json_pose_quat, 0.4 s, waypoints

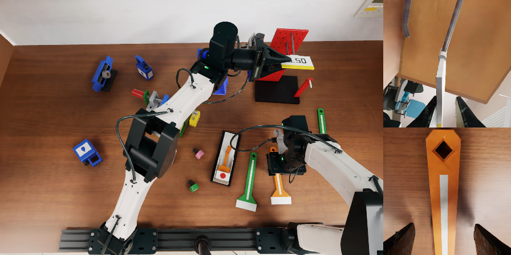R 214 -245 19, -2 0 -100, 1 -100 0, 58. L 448 -210 278, -9 -100 0, 29 -2 96, 16. Camera 56 36 790, 37 1 -93, -1 -100 -1
{"right": {"position": [0.214, -0.245, 0.019], "rotation": [0.002, 1.000, 0.005, -0.012], "gripper": 0.058}, "left": {"position": [0.448, -0.210, 0.278], "rotation": [0.694, 0.703, 0.073, -0.134], "gripper": 0.016}}

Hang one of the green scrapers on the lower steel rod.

{"right": {"position": [0.205, -0.195, 0.069], "rotation": [-0.003, 0.998, -0.068, 0.011]}, "left": {"position": [0.449, -0.210, 0.278], "rotation": [0.694, 0.703, 0.070, -0.137]}}
